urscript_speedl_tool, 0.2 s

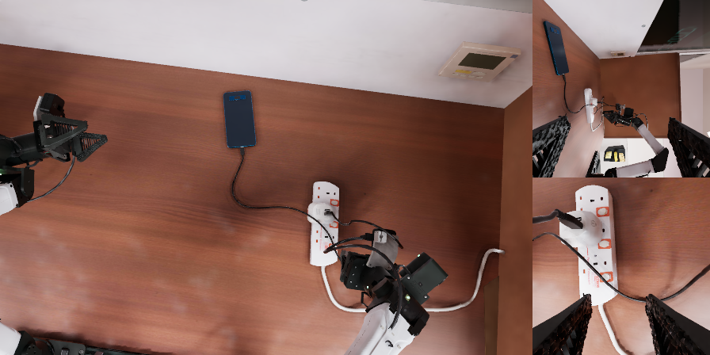R 197 872 47, -17 85 49, 95 27 -13, 50. L -362 752 292, 97 -3 24, -1 -100 -9, 88. Camera 963, 0 97 25, 100 0 0

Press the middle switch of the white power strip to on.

speedl(in_tool([0.014, 0.025, -0.092, -0.04, 0.08, -0.01]), a=5) # right
rq_move(35) # right
speedl(in_tool([0.000, 0.000, 0.000, 0.00, 0.00, 0.00]), a=5) # left
rq_move(0) # left
